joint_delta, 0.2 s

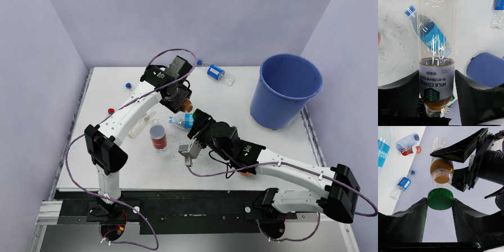R joints 59 68 48 2 19 -102, 277 -25 266, 75 59 -30, 3 42 91, 41. L joints -39 109 118 -73 -14 -85, 355 39 232, 48 -6 -88, 67 -63 40, 52. Camera -174 15 951, 51 0 -86, -1 -100 0

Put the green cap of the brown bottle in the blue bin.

R495492501491494509459 L500500500500500500459
